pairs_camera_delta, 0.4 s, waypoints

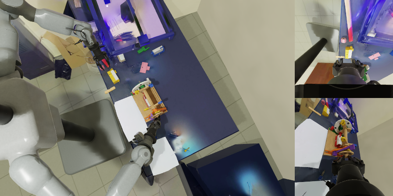R 68 119 1217, 32 -55 77, 63 -49 -61, 19. L -275 -202 1323, 28 64 71, 84 -53 14, 43. Camera 1344, 0 -25 -97

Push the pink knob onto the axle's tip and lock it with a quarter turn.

R: position x=+0 y=+0 z=+0 rotation rx=+0.0 ry=+0.0 rz=+0.1 grip=-19 | L: position x=-63 y=-45 z=+73 rotation rx=+5.7 ry=-1.4 rz=+4.1 grip=+1
